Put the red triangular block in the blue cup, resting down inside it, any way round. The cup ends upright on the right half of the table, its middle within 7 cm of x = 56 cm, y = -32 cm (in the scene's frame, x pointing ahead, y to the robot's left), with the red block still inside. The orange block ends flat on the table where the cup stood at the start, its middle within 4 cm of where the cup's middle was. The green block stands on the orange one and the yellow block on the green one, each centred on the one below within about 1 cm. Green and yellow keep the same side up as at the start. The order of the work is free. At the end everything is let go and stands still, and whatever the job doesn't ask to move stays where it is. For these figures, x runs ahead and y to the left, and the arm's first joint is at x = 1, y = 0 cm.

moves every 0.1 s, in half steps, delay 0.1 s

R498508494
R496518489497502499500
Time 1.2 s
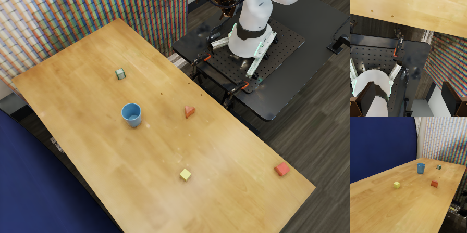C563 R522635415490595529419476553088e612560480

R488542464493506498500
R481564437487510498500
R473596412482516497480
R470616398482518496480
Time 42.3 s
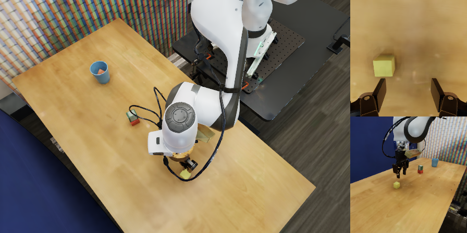C563 R502709307500600499425501566063e535574398

R525532460503494501500
R503524484
R496516495
R496510499
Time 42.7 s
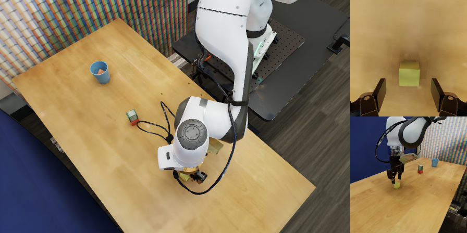C563 R505712302501600499423501564063e535578394

R496504501
R497502503
R499502504
R499502504
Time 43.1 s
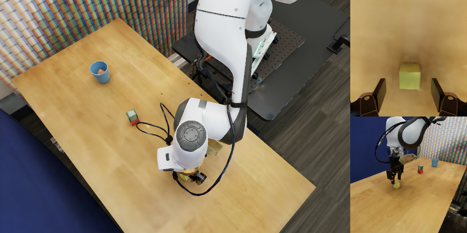C563 R505713302501600499423501564063e535579393

R499502504
hold
hold
hold
hold
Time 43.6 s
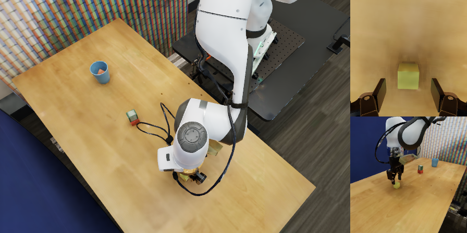C563 R505714302500600500423500564063e536579393

hold
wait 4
R500514500
R500528500
R500538500
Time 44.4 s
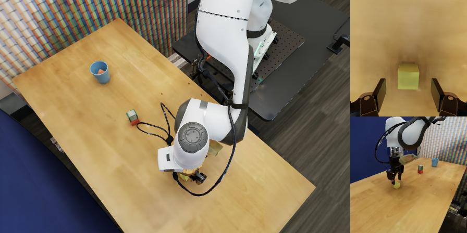C563 R505714302500600501423499564063e536579392

R499546496
R497540492
R496534487
R497522484
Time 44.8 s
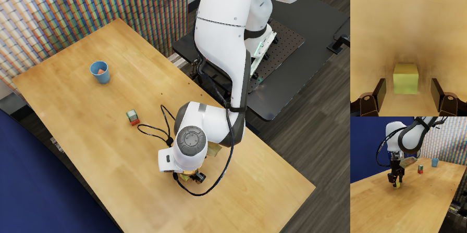C563 R505719304501600503423499564063e535581391

R497514484494500502500
R497508486494500502500
R496506487494500502500
R496506489494500502500
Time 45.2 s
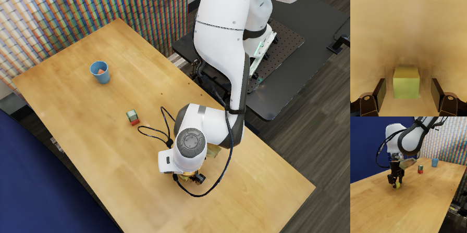C563 R505720303501600503423499564063e535583390

R496508489494500502500
R499506490494500502460
R500504494496500501460
R501500497498500501460
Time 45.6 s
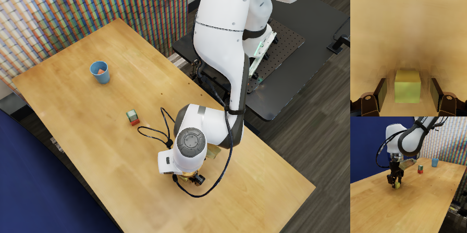C563 R505721302500600500423500564052e535583390

R500498500500500500460
R501496502500500500460
R501496502500500500467
R492490509500500500469
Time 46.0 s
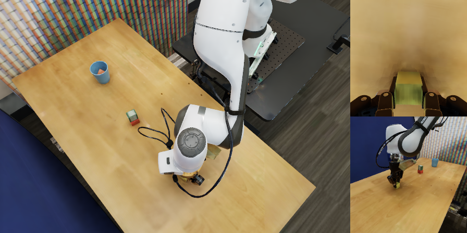C563 R505721302500600500423500564031e535583390

R486482515500500500469
R457462548500500500469
R432440580
R404418616
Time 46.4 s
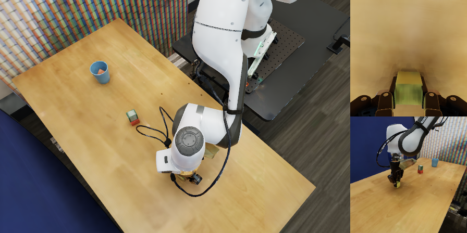C563 R500719304499600500424499565031e533581393

R390400644
R389394659501494496490
R398394663500494494490
R408406661501494491490
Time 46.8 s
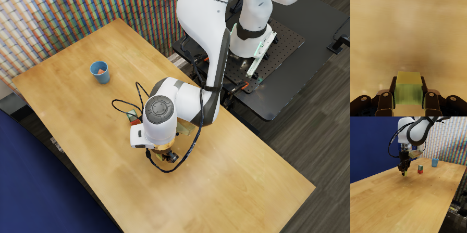C563 R477707323496600499425497566031e530572404

R416420659501494491490
R420444653501494491490
R420464647501494491490
R438486624501494491490
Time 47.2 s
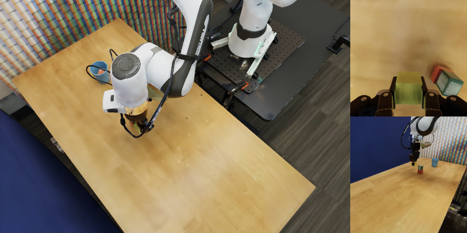C563 R459698346496600500425497566031e528566415

R455500599501494491490
R484510560499494492490
R506516530499494492490
R518518509497494492490
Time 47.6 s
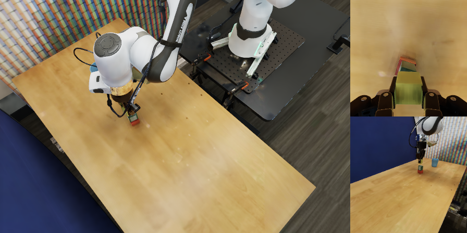C563 R451699358497600501425497566031e526565420

R519518500497494492490
R515512499496494495490
R512506498496494495490
R511500496496494495490
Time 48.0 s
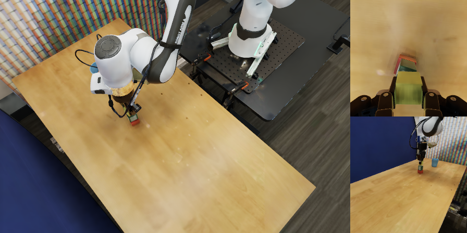C563 R452701359498600502424497565031e525566420

R509498497496494495490
R509498497496496495490
R509498497496496495490
R509498497497496497490
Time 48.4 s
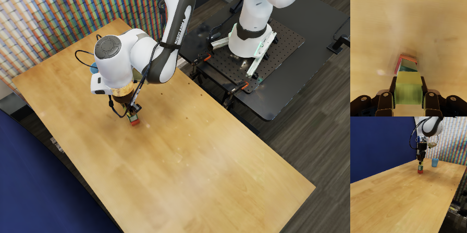C563 R452701358499600501424499565031e525566420

R508498499
R506498500
R506498500
R505498503
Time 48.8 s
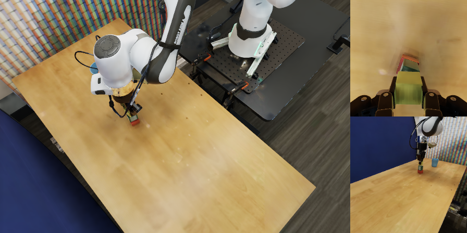C563 R452702358500600500423500564031e525566420

R503498503
R501498504
R499496504
R499496503
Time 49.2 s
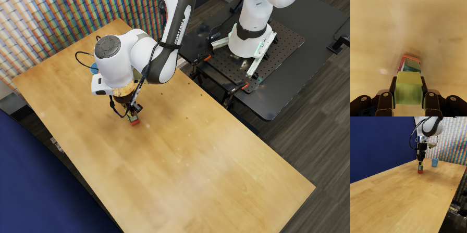C563 R453702358500600500423500564031e525566420

R501496502
hold
hold
hold
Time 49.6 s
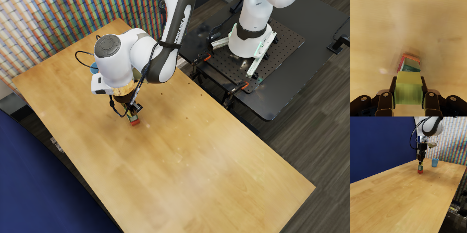C563 R453701358500600500423500564031e525566420

hold
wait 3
R497508499
R495516497
R495516497
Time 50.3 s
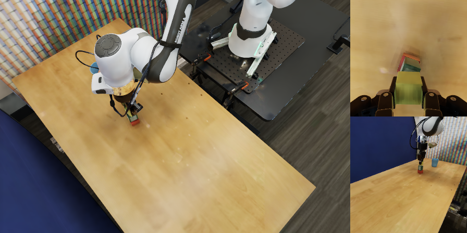C563 R453701358500600500423500564031e525566420

R495514497
R495514497
R492514496
R492512496
R492512496
R492514496500500500530
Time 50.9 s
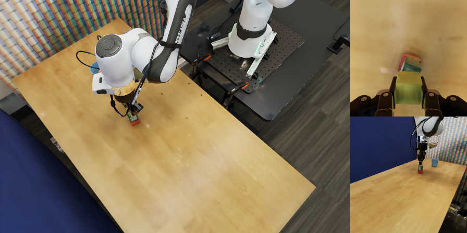C563 R453702358500600500423500564031e525566420

R492514496500500500530
R493510498500500500530
R491506499500500500523
R491502499501500502514
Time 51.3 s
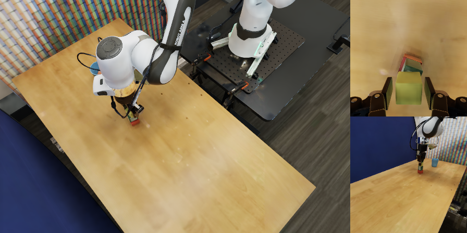C563 R454704358500600500423501564056e524567420

R491498499501500502505
R492486501
R494474500
R494450502
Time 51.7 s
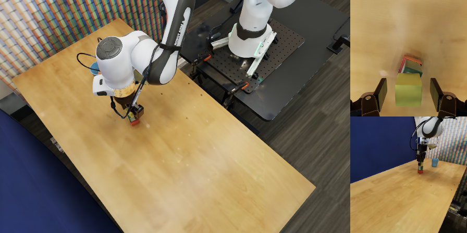C563 R453703357500600499423500564061e525566420

R499426504
R504406507
R511392509
R516400509503500495500
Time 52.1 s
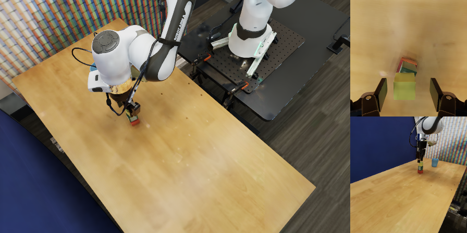C563 R450696357498600499423499564061e527564421

R520414508502500493500
R522440509502500493500
R522460508502500493500
R519476506502500493500
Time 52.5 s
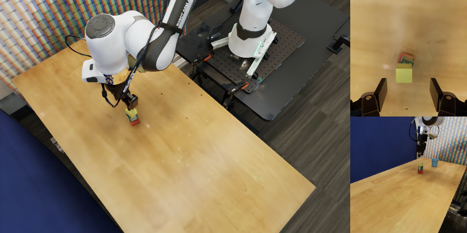C563 R450685357497600499423498564061e531560423

R519484506502498493500
R519486506502498493500
R518486504502500493500
R518486504502500493500
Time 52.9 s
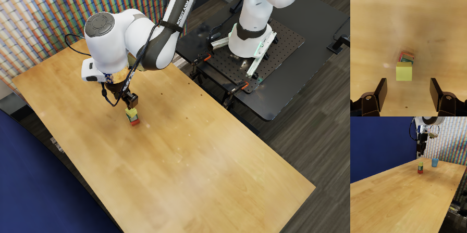C563 R450684357497600499423498564061e532560423

R518486504502500493500
R514486504
R508488504
R505492503
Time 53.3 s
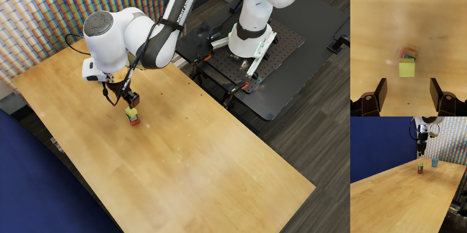C563 R452683358500600500423500564061e532559424

hold
hold
hold
hold
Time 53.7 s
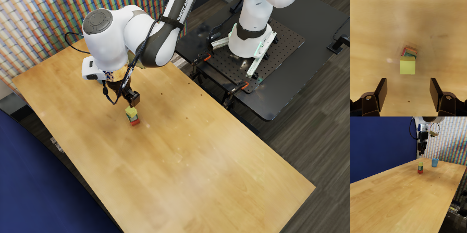C563 R452682358501600500423500564061e533559424

hold
hold
hold
hold
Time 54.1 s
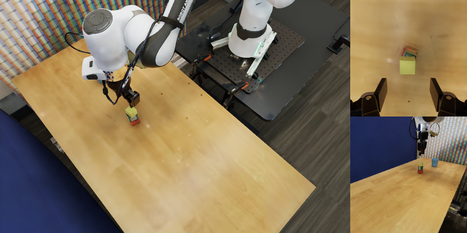C563 R452682358501600500423500564061e533559424

hold
hold
hold
hold
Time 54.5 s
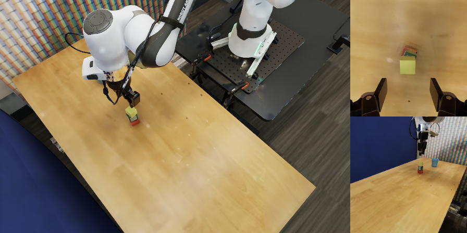C563 R453682358501600500423500564061e533559424

hold
hold
hold
hold
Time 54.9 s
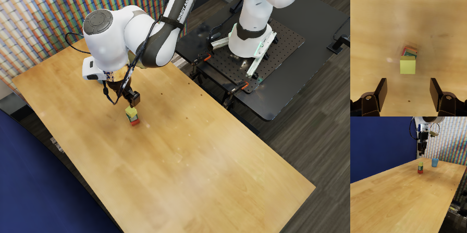C563 R453682358501600500423500564061e533559424

done
